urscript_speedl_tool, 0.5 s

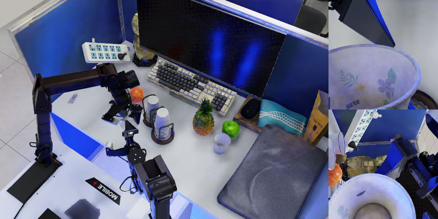R -143 1064 721, -28 -6 96, 7 -100 -4, 88. L -127 1061 764, 30 92 -26, -74 40 55, 62. Camera 1241, 0 79 61, 100 0 0

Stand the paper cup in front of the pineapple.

speedl(in_tool([-0.001, 0.000, 0.009, 0.00, 0.00, -0.01]), a=5) # right
rq_move(54) # right
speedl(in_tool([0.000, 0.000, 0.000, 0.00, 0.00, 0.00]), a=5) # left
rq_move(77) # left
